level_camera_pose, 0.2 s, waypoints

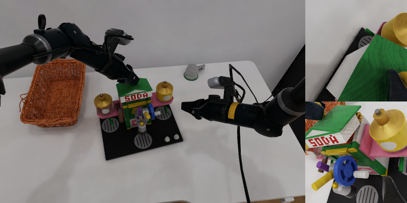R 105 520 378, -73 46 50, 68 54 49, 20. L -61 480 449, 57 79 24, 69 -30 -65, 17. Camera 695, 0 80 60, 100 0 0
R526630344427546550568554549020 L485620362557579524569470435017

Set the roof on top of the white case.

L485621360553577536571483432000
